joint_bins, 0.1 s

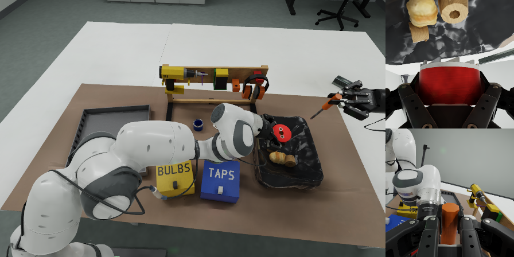R joints -17 4 -15 -111 74 65 -133, 507 -395 402, 4 100 -6, 97 -3 25, 21. L joints -41 36 -23 -87 -51 168 -94, 498 -304 186, 19 -81 -56, 98 11 17, 79. Camera 17 7 866, 58 7 -81, 10 -100 -1

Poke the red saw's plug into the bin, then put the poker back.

128 128 128 128 128 129 129 0 112 138 151 145 138 124 101 112
